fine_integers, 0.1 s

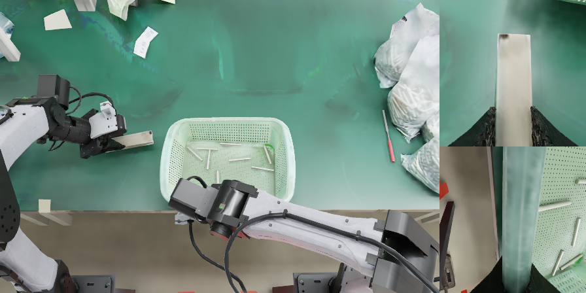R 181 -49 89, 35 -9 -93, 94 -1 35, 10. L 350 216 55, 13 -63 -76, -98 -20 1, 31. Camera -4 6 853, 39 -5 -92, -1 -100 4
18098,-4931,8939,20136,19639,2656,986,34963,21646,5450,20174,-16355,7353,3116

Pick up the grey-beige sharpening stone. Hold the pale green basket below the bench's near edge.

21488,-4374,8374,20174,20309,3414,0,35264,22079,3198,20483,-16103,7181,0
